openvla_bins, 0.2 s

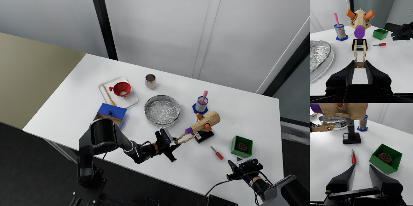R 378 277 865, -22 -34 92, 96 -27 13, 35. L 104 197 909, 79 -9 61, 47 72 -51, 29. Camera 928, -1 -58 -82

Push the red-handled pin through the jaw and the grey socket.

125 129 131 128 125 125 87 128 128 128 128 128 128 46
